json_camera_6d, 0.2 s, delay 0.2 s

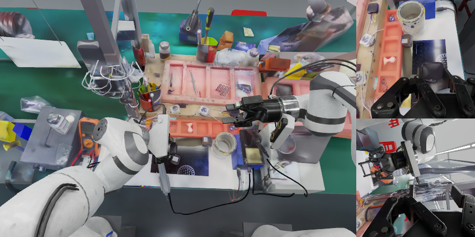R 151 -13 748, -100 8 -5, 0 -55 -84, 71. L -24 119 928, 57 26 78, -5 96 -28, 42. Camera 1075, 2 -39 -92
{"right": {"position": [0.151, -0.013, 0.748], "rotation": [0.098, 0.832, -0.547, -0.004, -0.549, -0.836], "gripper": 0.071}, "left": {"position": [-0.024, 0.119, 0.928], "rotation": [0.819, -0.122, -0.561, -0.051, 0.958, -0.283], "gripper": 0.042}}

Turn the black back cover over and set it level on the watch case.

{"right": {"position": [0.154, -0.013, 0.741], "rotation": [0.124, 0.832, -0.541, -0.006, -0.544, -0.839], "gripper": 0.070}, "left": {"position": [-0.013, 0.150, 0.999], "rotation": [0.955, 0.148, -0.258, -0.228, 0.921, -0.315], "gripper": 0.002}}
